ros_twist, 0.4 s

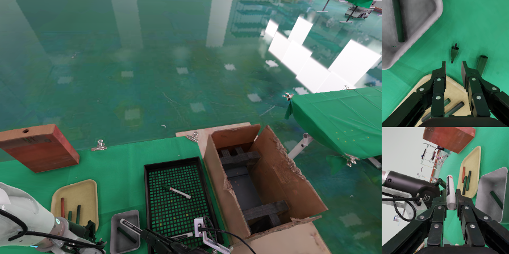R 326 14 172, 59 80 -14, 23 -33 -92, 13. L 347 215 55, 0 0 -100, -78 63 0, 22. Camera 221 -57 778, 63 -18 -75, -19 -98 7

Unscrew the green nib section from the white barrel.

right_twist: {linear: {x: 0.000, y: 0.000, z: 0.000}, angular: {x: 0.00, y: 0.00, z: 0.00}}
right_gripper: {position: 0.000}
left_twist: {linear: {x: 0.001, y: 0.000, z: -0.002}, angular: {x: -0.01, y: -0.01, z: 2.11}}
left_gripper: {position: 0.022}
